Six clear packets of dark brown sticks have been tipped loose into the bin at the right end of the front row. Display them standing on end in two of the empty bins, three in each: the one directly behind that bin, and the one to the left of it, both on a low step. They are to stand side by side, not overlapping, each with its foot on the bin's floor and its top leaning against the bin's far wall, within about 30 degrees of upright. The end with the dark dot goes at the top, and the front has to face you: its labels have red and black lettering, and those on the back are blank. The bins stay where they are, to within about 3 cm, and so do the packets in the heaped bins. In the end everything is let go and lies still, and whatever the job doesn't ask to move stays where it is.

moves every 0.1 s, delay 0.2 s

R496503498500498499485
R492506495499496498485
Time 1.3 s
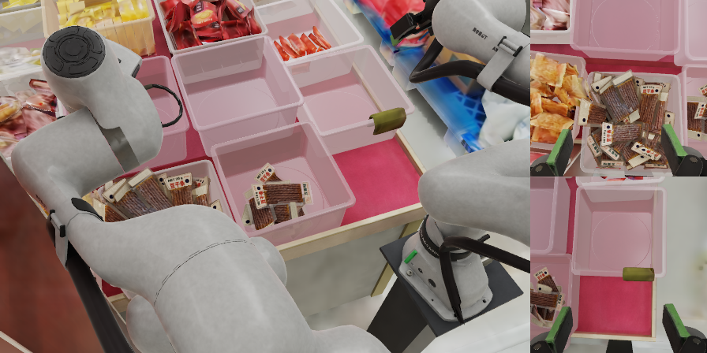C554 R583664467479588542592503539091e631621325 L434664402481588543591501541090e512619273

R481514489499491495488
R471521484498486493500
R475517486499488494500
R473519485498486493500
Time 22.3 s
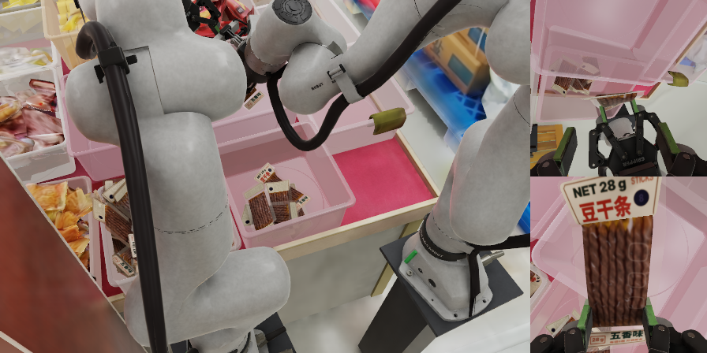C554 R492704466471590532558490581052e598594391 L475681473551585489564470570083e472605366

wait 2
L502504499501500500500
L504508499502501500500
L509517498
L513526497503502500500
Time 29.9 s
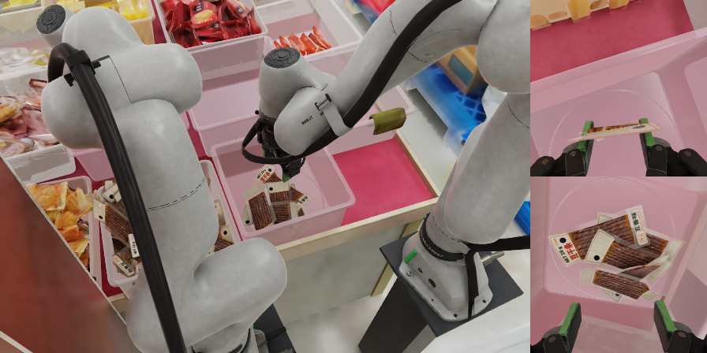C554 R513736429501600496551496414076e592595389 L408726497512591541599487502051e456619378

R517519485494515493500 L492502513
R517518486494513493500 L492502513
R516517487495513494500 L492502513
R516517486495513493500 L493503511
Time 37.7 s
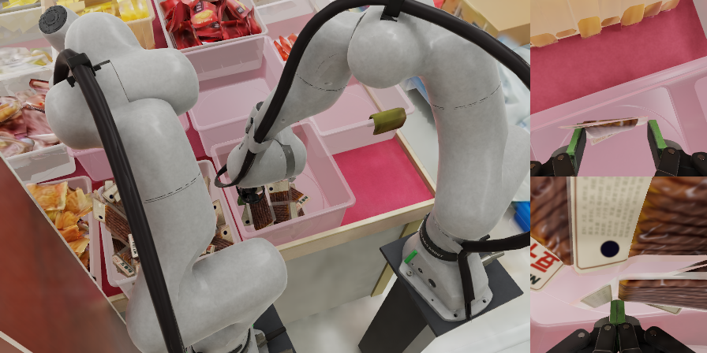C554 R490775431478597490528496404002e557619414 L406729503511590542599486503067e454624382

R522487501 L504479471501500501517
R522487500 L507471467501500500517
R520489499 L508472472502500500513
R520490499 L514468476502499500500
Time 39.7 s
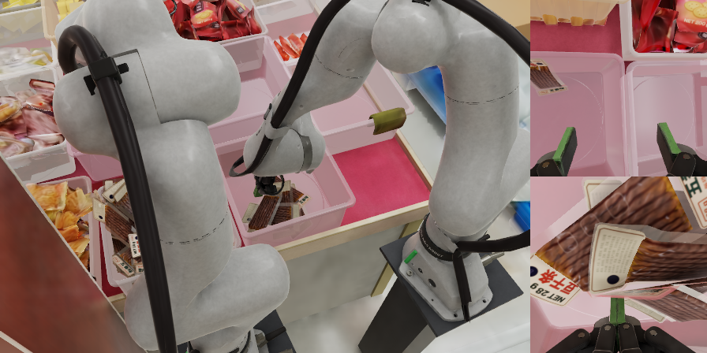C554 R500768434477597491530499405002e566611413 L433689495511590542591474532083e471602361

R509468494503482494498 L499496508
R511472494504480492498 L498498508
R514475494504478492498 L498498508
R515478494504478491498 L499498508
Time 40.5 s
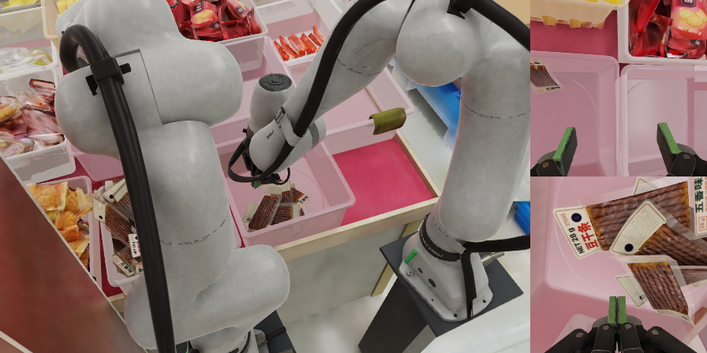C554 R500754432490599495569503427020e572603401 L434686496511590543590473535083e471602361

R517481494502475490540 L499502502
R516480495502475490540 L499501501
R515481496502477491532
R514483498502479491522
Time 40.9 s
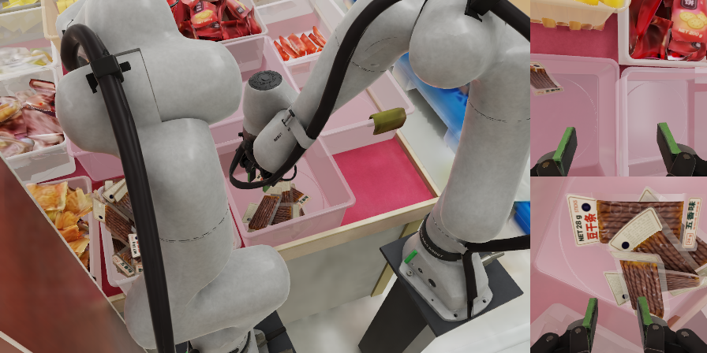C554 R502750430498600496584499446059e575601398 L433687497511590542590473535083e471602362

R514485498502482492512
R514486499501483492500
R514486499501484492500
R513488500501487492500
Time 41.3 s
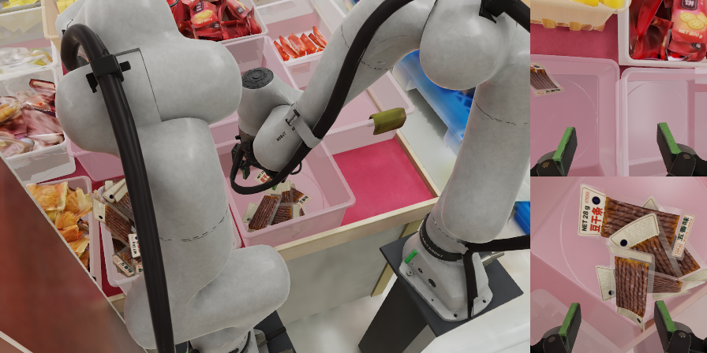C554 R503747428503600497592496461077e577600396 L433687497511590542590473535083e471603362

R512489501501489493500
R511490501501491494500
R511492502501493495500
R510493502502496495500
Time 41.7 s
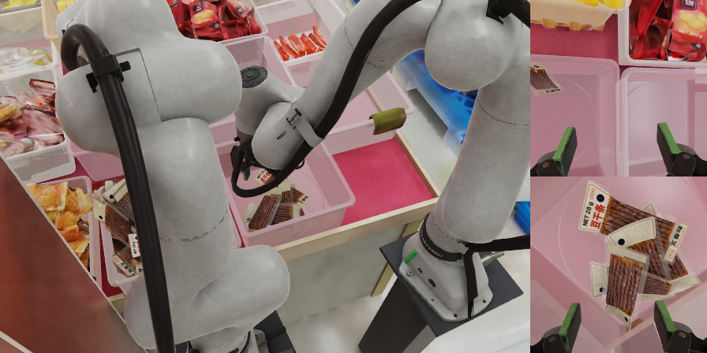C554 R504745428507600497596493472077e578599396 L433687497511590542590473535083e471603362

R510494502502497495500
R510495502501498496500
R510495502501499496500
R510495502501499496500
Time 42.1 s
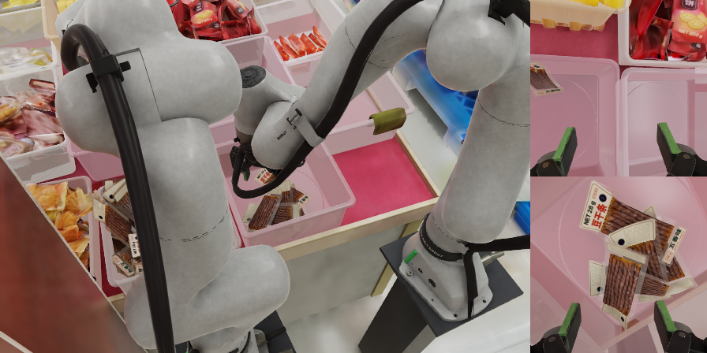C554 R504745428508600498596492474077e578599395 L433687497511590542590473535083e471603362

R508495503501499497500
R505496503
R503498503
R502500502
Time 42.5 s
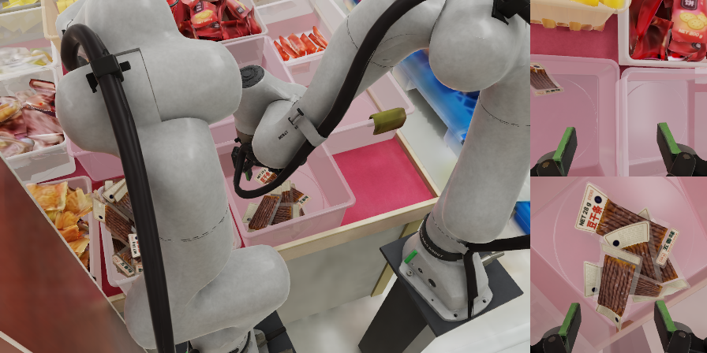C554 R506743428511599498597489476077e579599395 L433687497511590542590473535083e471603362

hold
hold
hold
R500501498
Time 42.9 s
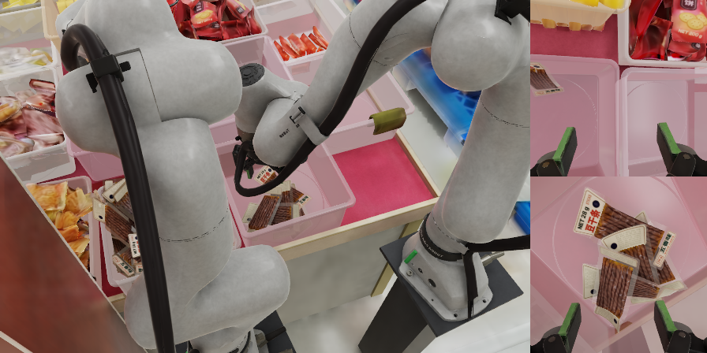C554 R507743429511599499596489475077e580599395 L433687497511590542590473535083e471602362

R500501499
hold
hold
hold
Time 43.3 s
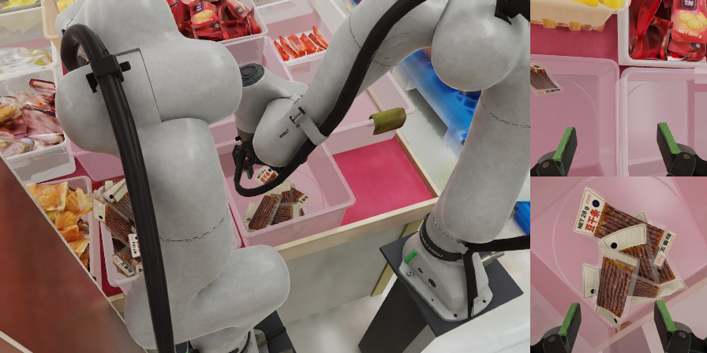C554 R506743428511599499596489475077e580599395 L433687497511590542590473535083e471602362

R500506499500501498500
R500511499501502496500
R500523500501505492500
R498534501501508488500
R496544501501509486500
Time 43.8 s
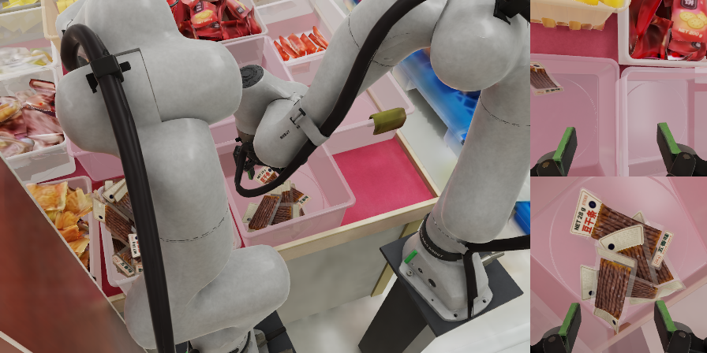C554 R508745428516599499595485472077e576601397 L433687497511590542590473535083e471602362

R494549501501509486500
R493542502501507489500
R494537504502505492500
R496531505502503494500
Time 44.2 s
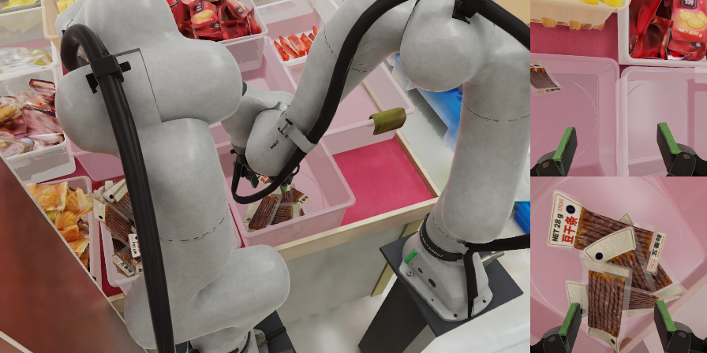C554 R509756427526596498590475465077e569605400 L433687497511590542590473535083e471602362

R498526505502502495500
R498520504501501496500
R497517504
R497515504
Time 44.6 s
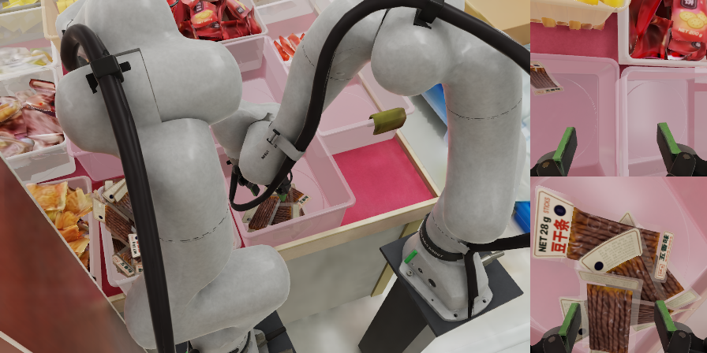C554 R510764427531595498587470461077e561610403 L433687497511590542590473535083e471602362

R498514504
R498514504
R497512504
R496512504
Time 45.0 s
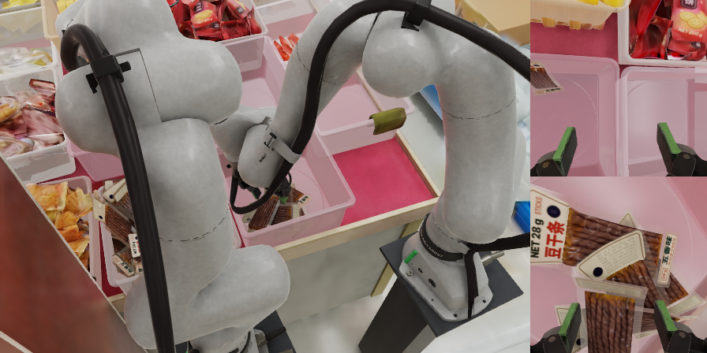C554 R511767427533594497587468461077e559612404 L433687497511590542590473535083e471602362

R496512504
R495511504
R494509504502499502500
R493508504502499502500
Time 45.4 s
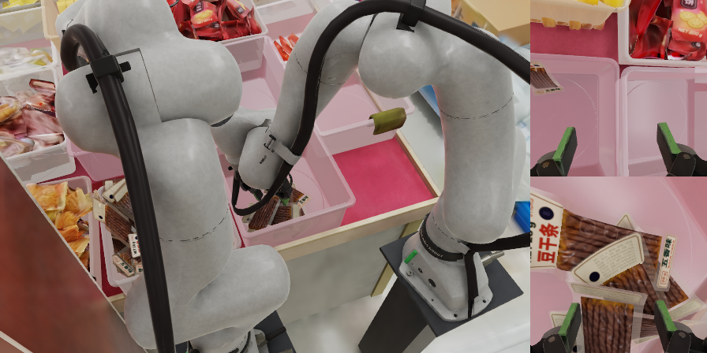C554 R512768427534594497586467461077e559613405 L433687497511590542590473535083e471602362

R493507504502499502500
R493506504
R493506504
R495506503
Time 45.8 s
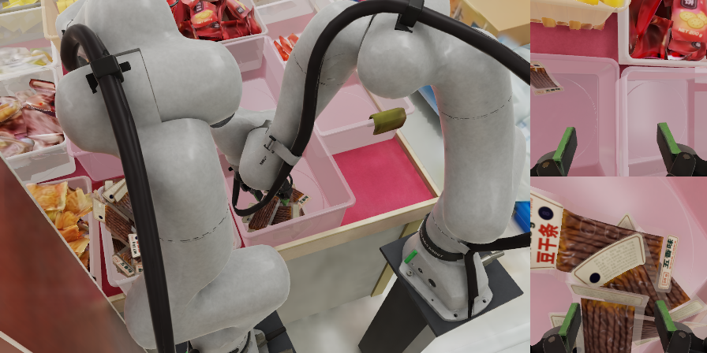C554 R511769428533594498587469461077e558613405 L433687497511590542590473535083e471602362

R496504502
R498503501
hold
hold
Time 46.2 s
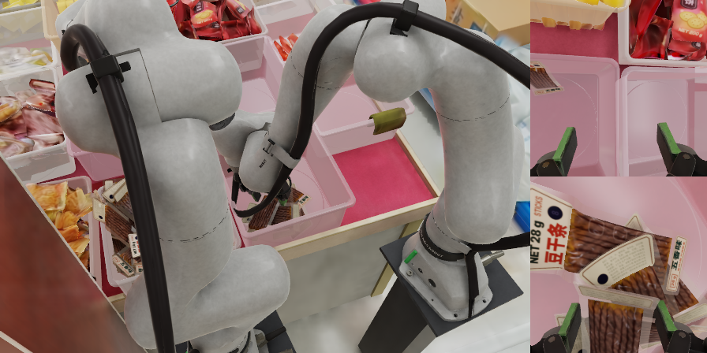C554 R510770428532595499587470462077e557614404 L433687497511590542590473535083e471602362

hold
hold
hold
R500499500500500500460
R500499500500500500460
